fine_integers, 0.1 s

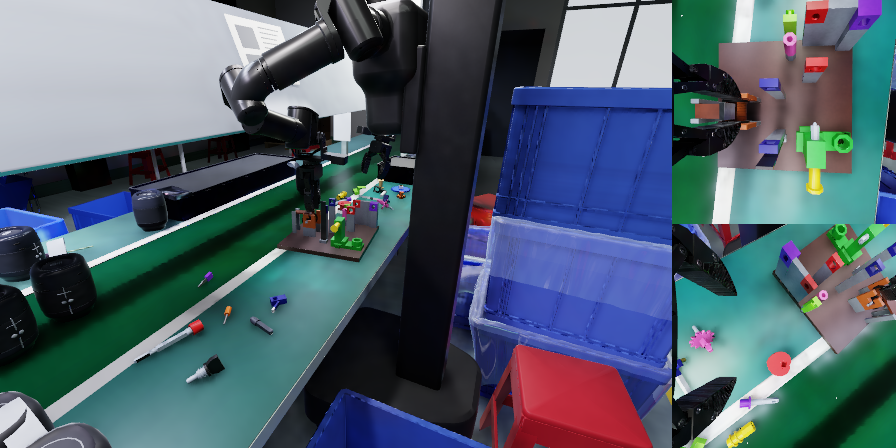R 136 -301 156, 17 25 -95, 82 -57 0, 105. L 232 34 120, -2 0 -100, -11 99 0, 32. Camera -341 1039 533, 40 -83 -38, -90 -43 0
13571,-30096,15621,-26278,-13747,-4104,10520,23152,3364,12048,1746,-31208,42,3249

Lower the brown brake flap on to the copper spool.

13565,-30097,15637,-26270,-13758,-4092,10520,23450,3437,12119,1840,-31289,16,3354
